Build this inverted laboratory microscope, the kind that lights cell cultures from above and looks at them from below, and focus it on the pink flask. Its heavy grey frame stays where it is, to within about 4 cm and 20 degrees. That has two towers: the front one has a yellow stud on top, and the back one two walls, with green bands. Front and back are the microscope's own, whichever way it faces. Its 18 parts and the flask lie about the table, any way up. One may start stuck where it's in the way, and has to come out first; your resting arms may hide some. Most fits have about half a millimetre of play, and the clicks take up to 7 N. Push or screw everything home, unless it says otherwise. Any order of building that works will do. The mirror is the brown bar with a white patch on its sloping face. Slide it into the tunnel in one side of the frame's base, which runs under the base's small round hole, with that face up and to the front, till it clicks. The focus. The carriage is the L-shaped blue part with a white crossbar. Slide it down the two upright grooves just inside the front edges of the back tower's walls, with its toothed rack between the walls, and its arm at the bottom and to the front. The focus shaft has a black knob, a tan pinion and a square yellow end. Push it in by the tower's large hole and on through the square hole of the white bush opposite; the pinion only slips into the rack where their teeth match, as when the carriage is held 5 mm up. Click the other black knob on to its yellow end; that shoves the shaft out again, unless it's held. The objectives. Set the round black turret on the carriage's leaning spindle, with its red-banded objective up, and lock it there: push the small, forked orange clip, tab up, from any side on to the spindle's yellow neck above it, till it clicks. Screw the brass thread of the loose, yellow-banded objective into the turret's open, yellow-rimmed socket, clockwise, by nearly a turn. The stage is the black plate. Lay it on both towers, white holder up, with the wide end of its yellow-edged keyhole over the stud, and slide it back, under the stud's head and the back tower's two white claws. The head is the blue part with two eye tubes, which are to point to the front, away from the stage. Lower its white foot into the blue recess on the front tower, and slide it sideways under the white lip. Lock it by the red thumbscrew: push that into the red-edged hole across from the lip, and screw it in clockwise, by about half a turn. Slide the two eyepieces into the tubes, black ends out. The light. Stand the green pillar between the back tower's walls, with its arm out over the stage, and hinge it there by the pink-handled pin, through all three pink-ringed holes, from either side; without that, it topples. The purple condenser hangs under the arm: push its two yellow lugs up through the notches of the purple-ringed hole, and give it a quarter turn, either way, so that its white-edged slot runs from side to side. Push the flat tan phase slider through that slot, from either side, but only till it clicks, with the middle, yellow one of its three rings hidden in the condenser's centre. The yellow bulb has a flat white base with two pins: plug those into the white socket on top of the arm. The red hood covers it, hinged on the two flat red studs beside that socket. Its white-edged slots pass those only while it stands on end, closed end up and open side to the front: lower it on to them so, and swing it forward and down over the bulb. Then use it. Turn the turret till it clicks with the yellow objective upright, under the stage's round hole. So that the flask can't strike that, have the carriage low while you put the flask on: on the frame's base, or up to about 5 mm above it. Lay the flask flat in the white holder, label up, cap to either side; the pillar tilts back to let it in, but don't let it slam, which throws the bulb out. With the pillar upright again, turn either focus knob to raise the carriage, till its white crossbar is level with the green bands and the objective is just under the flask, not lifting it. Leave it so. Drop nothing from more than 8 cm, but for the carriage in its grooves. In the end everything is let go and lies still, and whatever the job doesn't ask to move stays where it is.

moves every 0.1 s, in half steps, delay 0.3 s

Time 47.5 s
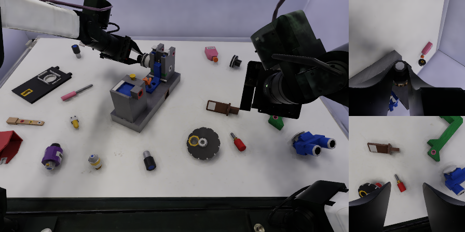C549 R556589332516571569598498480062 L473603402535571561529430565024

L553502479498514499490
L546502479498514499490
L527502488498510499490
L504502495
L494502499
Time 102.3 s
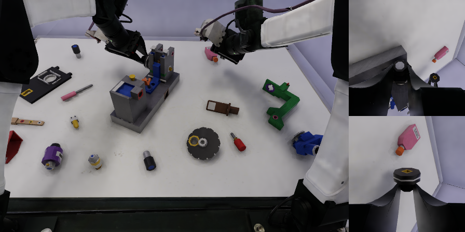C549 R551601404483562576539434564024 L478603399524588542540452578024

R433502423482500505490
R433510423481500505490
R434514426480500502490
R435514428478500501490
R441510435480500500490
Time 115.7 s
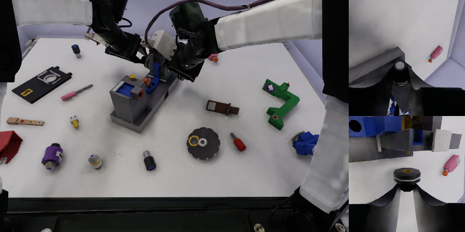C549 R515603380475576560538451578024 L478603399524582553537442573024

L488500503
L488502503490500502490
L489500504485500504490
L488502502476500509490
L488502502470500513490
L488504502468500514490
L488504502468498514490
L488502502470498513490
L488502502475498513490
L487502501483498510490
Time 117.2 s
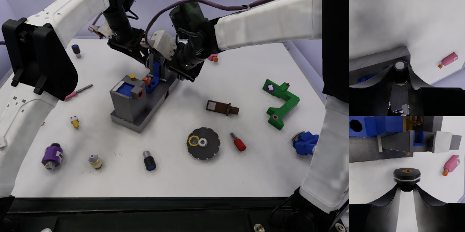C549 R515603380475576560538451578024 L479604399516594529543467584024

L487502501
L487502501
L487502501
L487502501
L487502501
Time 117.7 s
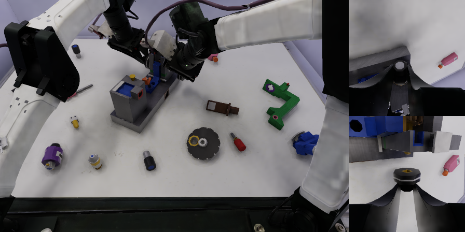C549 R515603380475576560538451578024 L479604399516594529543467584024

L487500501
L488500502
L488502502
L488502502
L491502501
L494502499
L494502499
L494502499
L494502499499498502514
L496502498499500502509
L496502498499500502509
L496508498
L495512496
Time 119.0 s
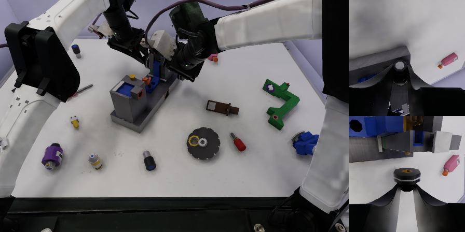C549 R515603380475576560538451578024 L479603399515594529543467584029

L495512496
L495508496
L494504493
L494504493
L494504493
L495504496
L495504496
L495504496
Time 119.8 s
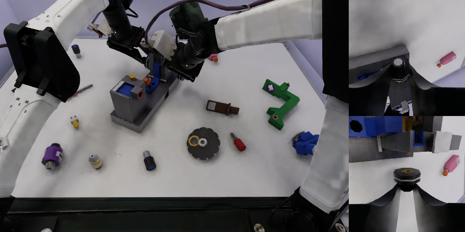C549 R515603380475576560538451578024 L479602399515594530543466584033

L496502498
hold
L497494501
L497494501
L497494501
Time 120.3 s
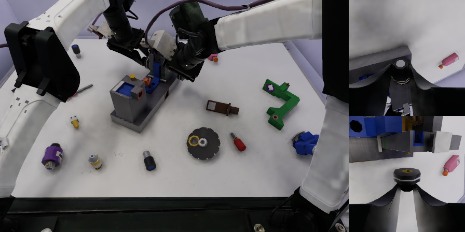C549 R515603380475576560538451578024 L478603398515595528543468584033

L497494501
L497492501
L499492502
L499494502
L499494502
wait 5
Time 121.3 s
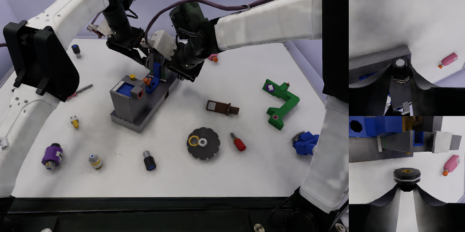C549 R515603380475576560538451578024 L478603399515595529543468584033

L499502497
L498504495
L500506496504498495500
L501506498508496492500
L504500506516496487500
L508502512517496486500
L511522520517496486500
L516520529519494482500
L517520527515494485500
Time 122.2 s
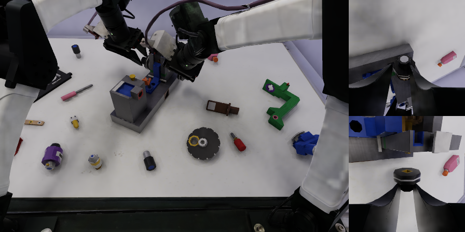C549 R515603380475576560538451578024 L476602396516594531541465584033

L516520524510494487500
L515518520507496490500
L513516514503498493500
L511512509501498494500
L511508509501500494500
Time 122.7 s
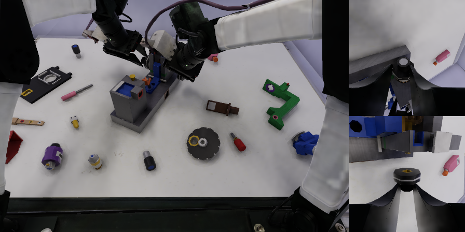C549 R515603380475576560538451578024 L477603398520590539537456582033

L511508509501498494500
L511508509
L508510506
L507512503
L504514502
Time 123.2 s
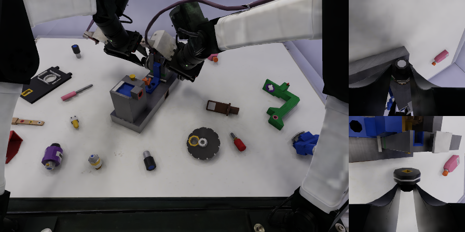C549 R515603380475576560538451578024 L477603399521589541535454582033

L501516498
L501516498
L499516497
L499516497
L499510497
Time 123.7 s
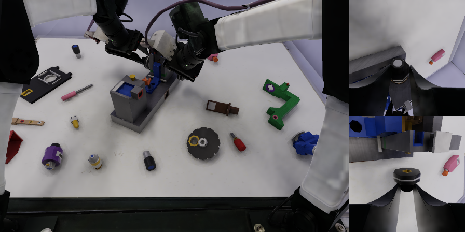C549 R515603380475576560538451578024 L478602400522588542534453581033

L499504497
hold
hold
hold
L502500496
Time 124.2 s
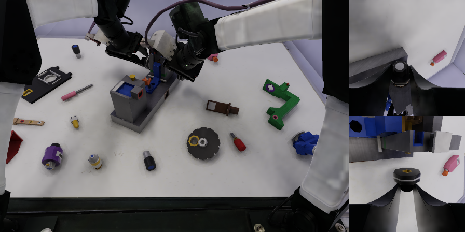C549 R515603380475576560538451578024 L478605399522589540534454582033

L504502495499502497500
L506502496
L507500494499504497500
L508496497
L510496498500504496500
L512498497
L513498495
L515498496
L518498495
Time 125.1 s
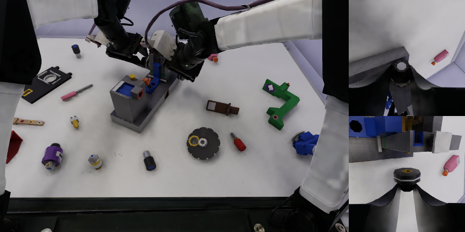C549 R515603380475576560538451578024 L479605398523589539535455582033

L518496495
L518496495
L521496492
L525496491
L528496490
L531494489502504496500
L531496489
L531494489
L529492489
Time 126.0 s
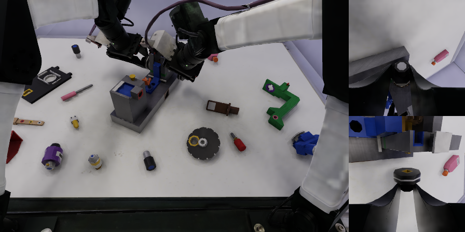C549 R515603380475576560538451578024 L479605398523589539534455583033

L529492489
L529492489
L529492489
L529490489
L527490488
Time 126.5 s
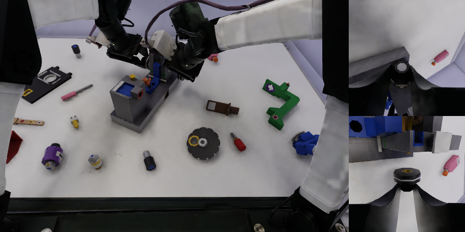C549 R515603380475576560538451578024 L479606398523589539534455582033

L500500500500500500500
hold
hold
hold
L503500499500500500466
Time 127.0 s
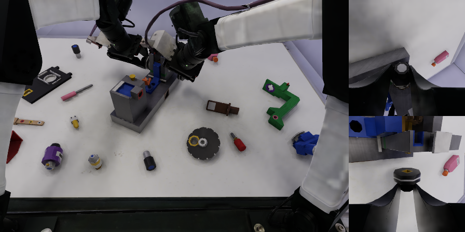C549 R515603380475576560538451578024 L479606399522589540534455582033

L503500499500500500466
L499502493497500501476
L499502493497500501476
L499502493497500501476
L499502493
L499502493
L499502493
L499502493
L499502493
L499502493
L499502493
L499502493
L505500493497502501490
L510500491498504499490
L515498491
L517496490
L517496490497506501490
L517496490495506502490
L517494490494506504490
L518494493493506506490
L518494495495508502490
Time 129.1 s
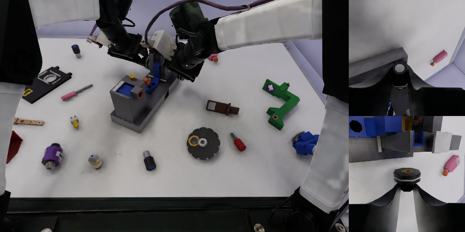C549 R515603380475576560538451578024 L479606399522588541534453582024

L518494495499508502490
L517494496503508499490
L519494497508508497490
L519494497505508498490
L517492496505508498490
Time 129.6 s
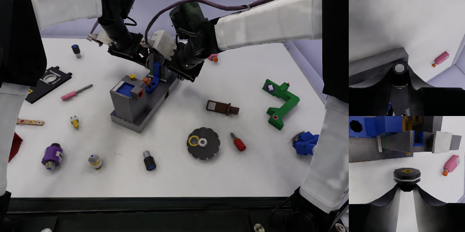C549 R515603380475576560538451578024 L479606399520590539535456583024

L517494496503508499490
L518494495503508499490
L517494496503508499490
L517494496503508497490
L517494496503508499490
L518494495503508499490
L517494496503508499490
L518494495503508499490
L518492495503508499490
L519492495504508500490
L519490495502508501490
L520490493498508504490
L522488494498508506490
L522488494495510507490
L522488494497510501490
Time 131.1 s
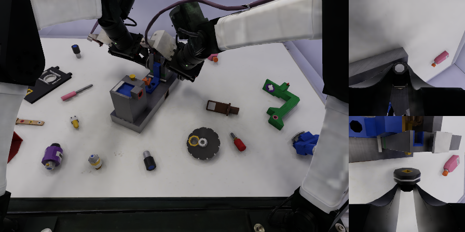C549 R515603380475576560538451578024 L480605399520589541536455582024

L519488495503508499490
L508486501506504496490
L506486502509504495490
L505486504509504495490
L505486504508504497490
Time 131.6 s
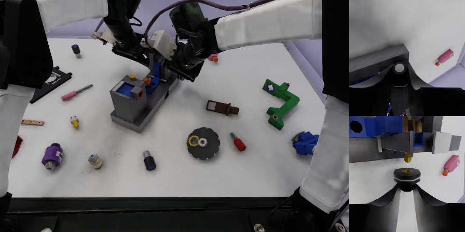C549 R515603380475576560538451578024 L483605398518590539539457581024

L506486502505504498490
L506486502505504498490
L506486502505504498490
L506488502
L506488502
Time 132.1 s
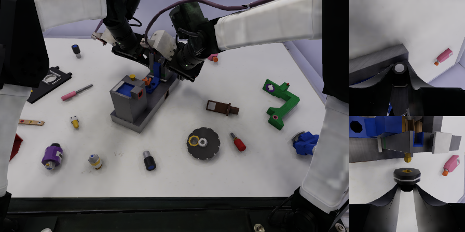C549 R515603380475576560538451578024 L483605398519589541539455580024

L504488502
L504488502
L504488502
L504488502
L504488502
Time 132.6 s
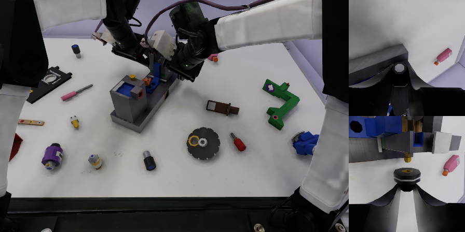C549 R515603380475576560538451578024 L483605398519589541539454580024

L504488502
R496500500 L498490506503500499490
R493500501504500500490 L492490509502498501490
R492498503 L490490509
R491500505507500499490 L486492512504496502490
R492500508508502497490 L480492515503494503490
R496500509508502497490 L478492516503494503490
R497502507508502497490 L478492516503494503490
R497504507508502497490 L480492515503494503490
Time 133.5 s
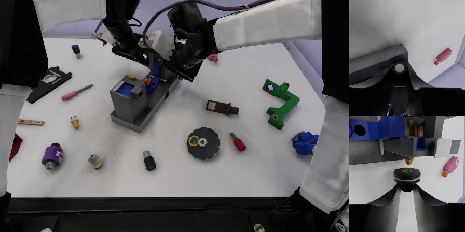C549 R513603380475575561537450578024 L483605398519589541540454580024

R499506506506502496490 L478492515503494503490
R500510504 L478492516503494503490
R503512503 L480492515503494503490
R506514502 L480492515503494503490
R504514502 L481492514503494503490
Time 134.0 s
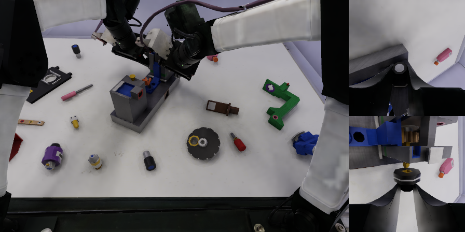C549 R512601381475573564537446576024 L483605398519589541540454580024

R504514502 L484494513503494503490
R504514502 L486494512504496502490
R503512499 L488494512
R503508497 L489494510
R502506496 L489494510
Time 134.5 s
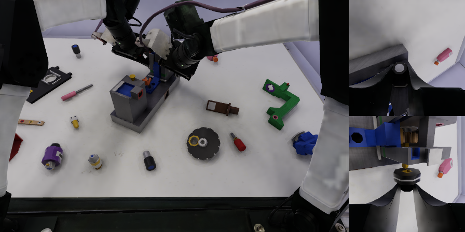C549 R512601381476572565537446575024 L483605398519589541540455580024

R502504496 L489494510
L489494510
L491494511
L490494509
L492494508
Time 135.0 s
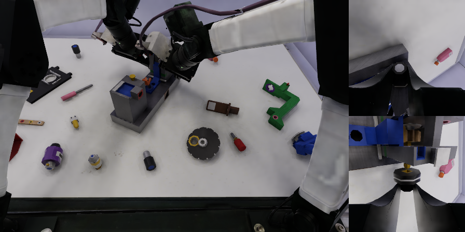C549 R512603381477573564537445575024 L482605398519589541540455580024

L495496507501498498490
L498498506
L500498504500500496490
L503500503
L506500502499500493490
L506500501499500493490
L506500502499500493490
L504500502499500493490
L504500502499500493490
L504500502501500494490
L504502502
L504502502
L506502502
L506502502
L506502502
L506502502
L506502501
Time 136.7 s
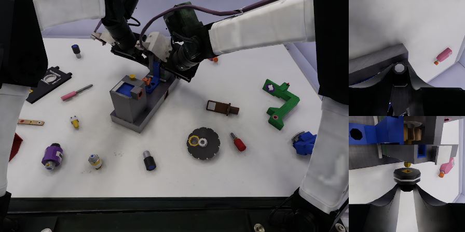C549 R512603381477573564537445575024 L482605398520589540539455580024

L509500499
L510500498
L510500498
L509500499
L509500499
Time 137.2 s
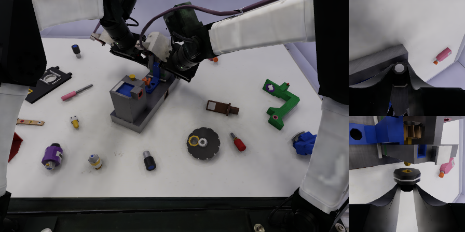C549 R512603381477573564537445575024 L482605398522589540539454580024

L509500499
L506500501
L504500502
L504500502
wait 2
L504500500
L508500497
L509500495
L509500493
L509500493
L511500494
L511500494
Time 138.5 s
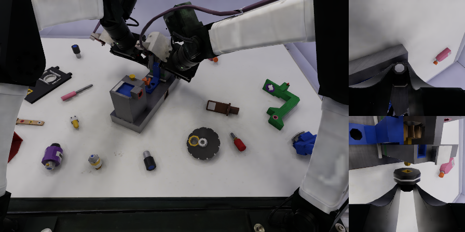C549 R512603381477573564537445575024 L481605398521589541539454580024

L511500494
L511502494
L511500494
L509500493
L509500493
L509500495
L509500495
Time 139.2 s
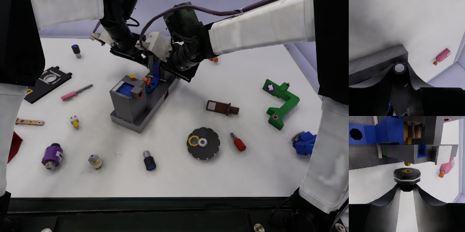C549 R512603381477573564537445575024 L481605398520589542538454580024

L509500495
L508500497
L508502492
L507504490496502500490
L507506488
L506508485495504502490
L508510482495504502490
L507510479493504501490
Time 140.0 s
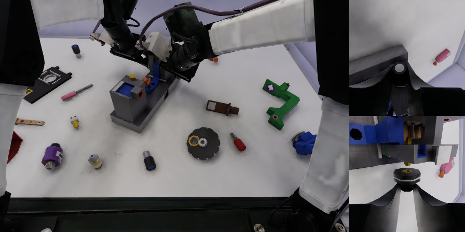C549 R512603381477573564537445575024 L481605398520588542538453580024

L506510481493504501490
L506510481493504501490
L507508483493504501490
L507506488496504500490
L507506488
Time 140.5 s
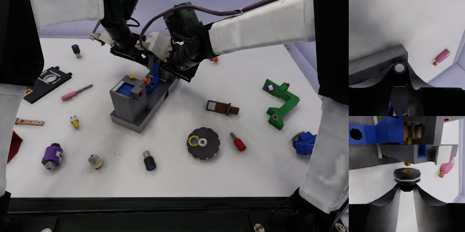C549 R512603381477573564537445575024 L481605398519588543538453580024

L507506488496504500490
L507506488496504500490
L507506488
L508506486496504500490
L507506488496504500490
L507506488496504500490
L507506488496504500490
L507506488496504500490
L507506488
L507508483493504501490
L507510479493506501490
L507512475490506502490
L507514473488508502490
L507516468488508503490
L506520466486510503490
L506522461485510504490
L506524457482510505490
L506524457482510505490
L506524457483510504490
L508520462485510504490
L508518466488508503490
L508518466486508503490
L508518466486508503490
L508518466486508503490
L508518466486508503490
L508518466486508503490
L508518466486508503490
L508518466486508503490
L508518466486508503490
L508518466486508503490
L507518468486508503490
L507518468486510503490
L507518468486510503490
L507518468486512503490
L509518469486512503490
L508518471486512503490
L508518471486514503490
L508516471486514503490
L507516473486514503490
L506516472486512503490
L506518472486512503490
L506518472486512503490
L506518472486512503490
L506518472486512503490
L506518472486512503490
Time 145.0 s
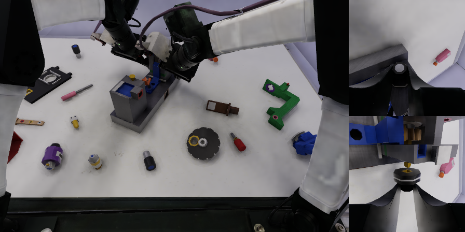C549 R512603381477573564537445575024 L482605398519588543538453580024

L506516472488512503490
L506518472486512503490
L506518472486512503490
L506518472486512503490
L506518472486512503490
L506518472486512503490
R499500502501500503490 L506518472486512503490
L506518472486512503490
R499500502503498503490 L506518472486512503490
R498498504505496504490 L506518472486512503490
R498496506506496507490 L506516472488512503490
R494488508508496508490 L506518472486512503490
R491482511508496508490 L506518472486512503490
R488480512508496506490 L506518472486512503490
R486482512507498505490 L506518472486512503490
R486486512505498504490 L506518472486512503490
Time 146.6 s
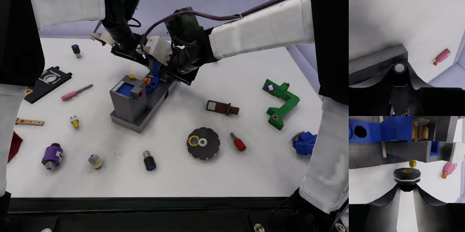C549 R512605380475573564536446576024 L482605398519588543538453580024

R486486513 L506518472486512503490
R485484515 L506518472488512503490
R482482516 L506518472488512502490
R479482517 L506518472486512503490
R479482517 L506518472486512503490
R482484516 L506518472486512503490
R486490513 L506518472488512502490
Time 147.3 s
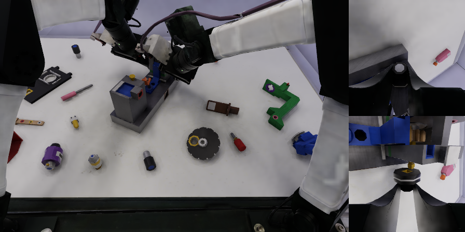C549 R511604381474572565536445576024 L482605398519588543538453580024

R488494512 L506518472486512503490
R488494512 L506518472486512503490
R488492512 L506518472486512503490
R488494512 L506518472488512503490
R488496512 L506518472486512503490
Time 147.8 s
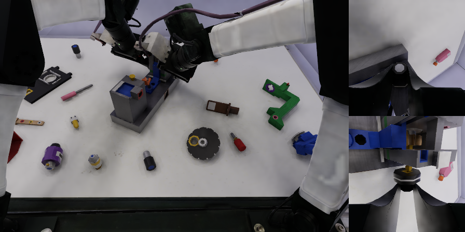C549 R511603381473571565536445575024 L482605398519588543538453580024

R489496510 L506518472486512503490
R487496510 L506516472488512502490
R491494505 L506518472488512503490
R492494503 L506518472486512503490
R493494501 L506518472486512503490
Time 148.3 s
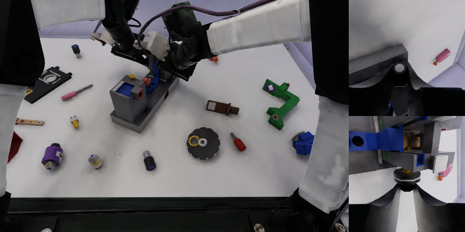C549 R510603382475572565536445575024 L482605398519588543538453580024

R495494502 L506518472486512503490
R495494502 L506518472486512503490
R495494502 L506518472486512503490
R495494502 L506518472487512501490
R495494502 L506518472488512502490
R495494502 L506518472486512503490
R495494502 L506518472486512503490
R495494502 L506518472486512503490
R495494502 L506518472486512503490
R492498503 L506518472486512503490
R491500505 L506518472486512503490
R491500505 L506518472488512503490
R491500505 L506518472488512503490
R491500505 L506518472486512503490
R492500503 L506518472486512503490
R492500503 L506516472487512501490
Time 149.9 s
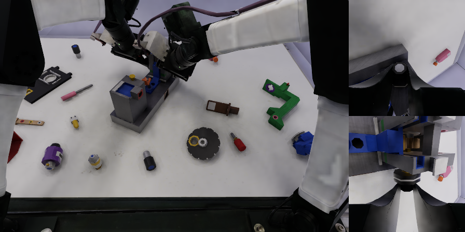C549 R510603383474571565536445575024 L482605398519588543538453580024

R492500503 L506518472486512503490
R494500504 L506518472488512503490
R494500504 L506518472488512503490
R496500505 L506516472487512501490
R497498507503498503490 L506518472486512503490
R497500507 L506516472487512501490
R497500507 L506518472486512503490
R495500502 L506518472487512501490
R493498497 L506518472488512503490
R493498497 L506518472486512503490
R493498497 L506518472486512503490
R494502499 L506516472488512502490
R495506502 L506518472488512502490
R495504502 L506518472486512503490
R495504502 L506518472486512503490
R495498502 L506518472486512503490
R495492502 L506518472486512503490
R495492502 L506518472487512501490
R495494502 L506518472486512503490
R495496502 L506518472488512503490
R495500502 L506518472486512503490
R495500502 L506518472486512503490
R495500502 L506518472488512502490
R495498502 L506518472487512501490
R495500502 L506518472486512503490
R495500502 L506518472486512503490
R495498502 L506518472487512501490
R495498502 L506518472487512501490
R495498502 L506518472486512503490
R503502499 L506518472486512503490
R511504496 L506518472488512502490
R518506493502498501490 L506518472487512501490
R524508491 L506518472487512501490
R524508491 L506518472486512503490
R529508489 L506518472486512503490
R534506486 L506518472487512501490
R537506485 L506516472487512501490
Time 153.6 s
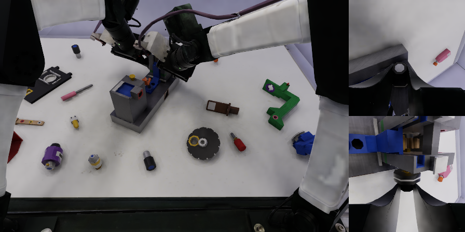C549 R510603383473570566537444574024 L482605398519588543538453580024

R532506487496500494490 L506518472487512501490
R527506488494502493490 L506518472487512501490
R526506490495502491490 L506518472486512503490
R524506491495502491490 L506518472486512503490
R524504491495502491490 L506518472487512501490
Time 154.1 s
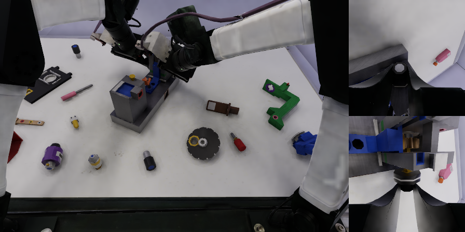C549 R510603383470568567538444574024 L482605398519588543538453580024

R524504491495502491490 L506518472488512502490
R524504491495502491490 L506518472486512503490
R524504491495502491490 L506518472487512501490
R524504491495502491490 L506518472486512503490
R524506491495502491490 L506518472486512503490
R524506491495502491490 L506518472487512501490
R522506490494502493490 L506518472487512501490
R520506489494502493490 L506518472486512503490
R518506488496502494490 L506518472486512503490
R516506489495502496490 L506516472488512502490
R513508490495502496490 L506518472486512503490
R509510493 L506518472486512503490
